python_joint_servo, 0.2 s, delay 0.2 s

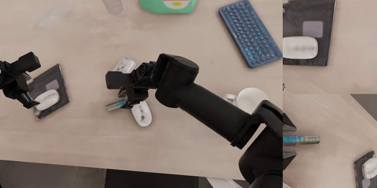R joints 145 -148 -115 -97 -6 22 59, 318 29 34, -27 65 -71, 94 33 -5, 38. L joints -75 77 -89 -127 51 78 -23, 319 352 107, 0 1 -100, -84 -55 0, 107. Camera 156 -196 717, 26 22 -94, 9 -98 -20
right.servo_j([2.526, -2.580, -2.009, -1.688, -0.099, 0.380, 1.036])
right.gripper.move(0.038)
left.servo_j([-1.303, 1.336, -1.559, -2.209, 0.887, 1.354, -0.406])
left.gripper.move(0.107)

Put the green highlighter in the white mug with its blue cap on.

right.servo_j([2.530, -2.593, -2.001, -1.666, -0.090, 0.369, 1.028])
right.gripper.move(0.000)
